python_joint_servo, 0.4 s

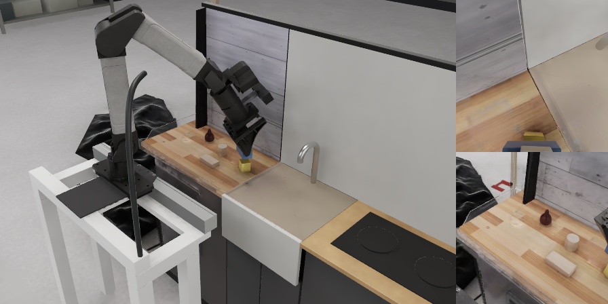R joints -29 88 49 -19 -2 -2, 296 -157 73, 49 -23 -84, -44 -90 -1, 55. Camera -515 -940 714, 60 62 -50, 72 -69 0
arm.servo_j([-0.498, 1.541, 0.864, -0.325, -0.031, -0.033])
arm.gripper.move(0.055)

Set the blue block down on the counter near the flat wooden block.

arm.servo_j([-0.507, 1.400, 0.681, -0.331, 0.117, 0.201])
arm.gripper.move(0.015)
